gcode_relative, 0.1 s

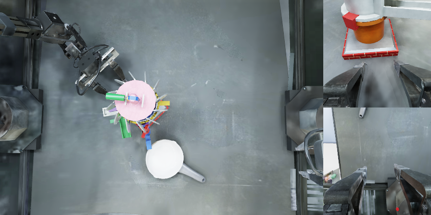R -87 -292 242, -18 39 -90, 98 -2 -21, 42. L 90 137 27, -66 -64 -40, -69 72 -2, 44. Camera -4 6 721, 6 0 -100, 0 -100 0

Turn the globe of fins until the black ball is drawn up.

T1 G91 G1 X0.0 Y0.0 Z0.0 A0.0 B0.0 C0.0 S42.1
T2 G91 G1 X-2.3 Y-0.7 Z-2.4 A0.0 B0.0 C0.0 S45.0
